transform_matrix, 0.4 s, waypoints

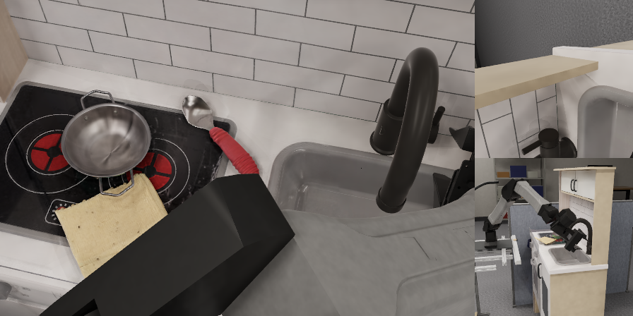R 451 -338 139, 80 -2 -60, -60 6 -80, 47. Camera 98 -205 632, 52 12 -85, 23 -97 0
matrix: -0.054 -0.601 0.797 0.451 -0.998 0.063 -0.020 -0.338 -0.038 -0.797 -0.603 0.139; gripper: 0.047

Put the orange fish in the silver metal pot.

matrix: -0.054 -0.840 0.541 0.411 -0.998 0.024 -0.062 -0.334 0.039 -0.543 -0.839 0.156; gripper: 0.048
